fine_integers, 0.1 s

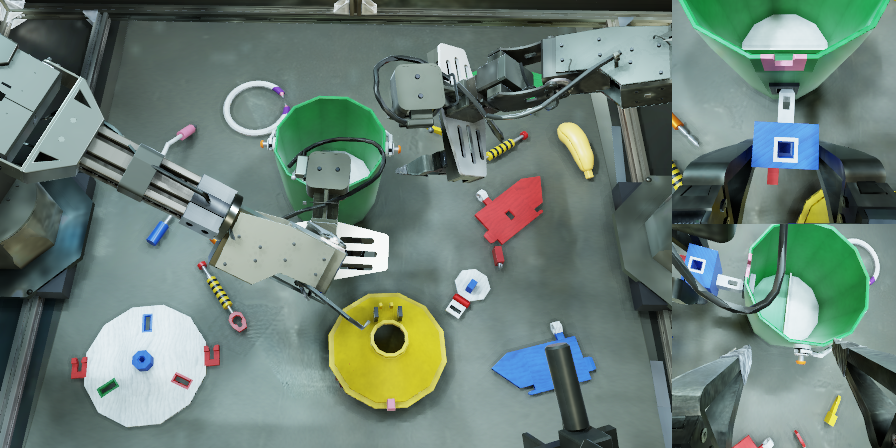R 59 -58 180, 10 63 -77, 96 14 25, 63. L -35 32 71, 49 0 -87, -2 -100 -1, 44. Camera -374 3 836, 44 2 -90, 3 -100 -1
5917,-5815,18028,-16577,-21021,-8524,6291,-3540,3193,7066,-30355,366,-7986,4400

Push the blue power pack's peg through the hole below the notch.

5927,-5822,18016,-16594,-21037,-8512,6340,-2977,3234,7076,-30285,226,-7996,0
